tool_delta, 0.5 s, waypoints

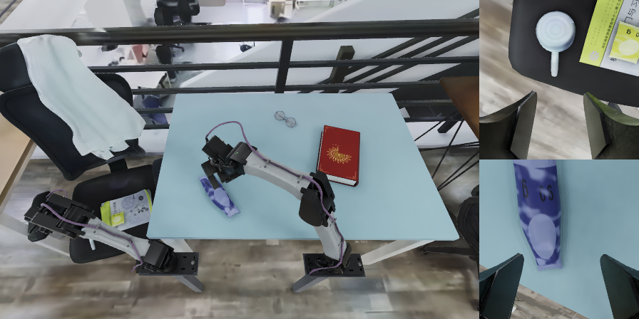R -61 835 461, -26 89 38, 84 1 54, 87. L -741 1095 355, -28 89 37, 85 5 53, 53. Camera 974, -1 84 55, 100 1 0

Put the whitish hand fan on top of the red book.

R517475522499503497500 L483481554492503501499
